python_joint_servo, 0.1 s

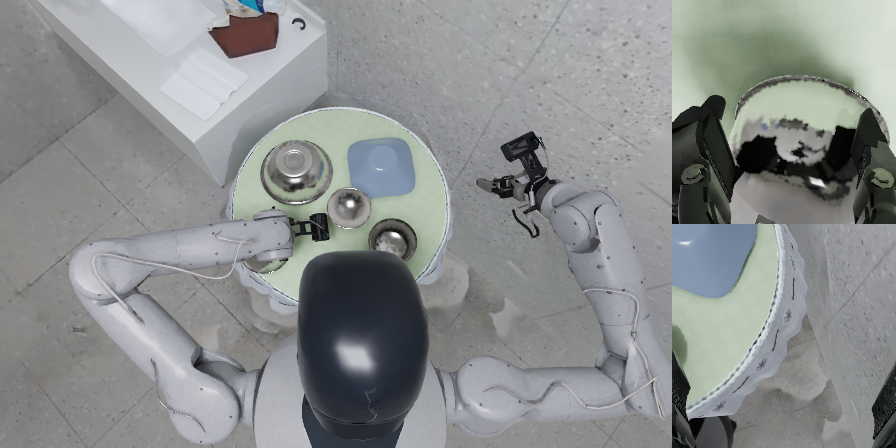R joints -13 -2 40 -109 6 -5 56, 483 -355 233, 70 36 -62, 45 -89 0, 120. L joints -37 -49 36 -122 8 -3 -61, 373 161 44, 26 2 -97, -96 -14 -26, 75. Camera 43 14 1142, 32 1 -95, 0 -100 -1
right.servo_j([-0.226, -0.032, 0.700, -1.894, 0.106, -0.091, 0.980])
right.gripper.move(0.120)
left.servo_j([-0.652, -0.850, 0.622, -2.122, 0.131, -0.059, -1.073])
left.gripper.move(0.075)

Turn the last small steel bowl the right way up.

left.servo_j([-0.657, -0.828, 0.632, -2.129, 0.134, -0.055, -1.076])
left.gripper.move(0.074)
